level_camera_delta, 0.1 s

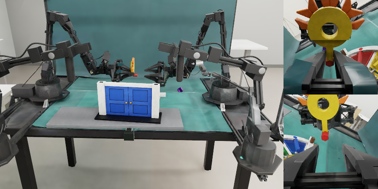R 25 351 1213, -100 0 5, 4 -50 86, 38. L -50 343 1199, 100 3 -6, -6 50 -86, 10. Camera 477, 0 36 93, 100 0 0

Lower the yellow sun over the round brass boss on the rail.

R500500500500500500501 L504492506500499497490
